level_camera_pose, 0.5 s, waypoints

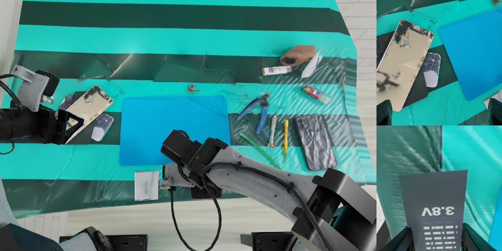R 41 797 112, 1 100 0, -3 0 100, 41. L -272 644 228, 39 83 40, 90 -26 -34, 84. Camera 814, 0 95 31, 100 0 0
R510699278501600500497500600041 L432661307539583540590474466084

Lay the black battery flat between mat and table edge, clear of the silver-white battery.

R510699278501600500497500600055 L432661307539583540590474466083
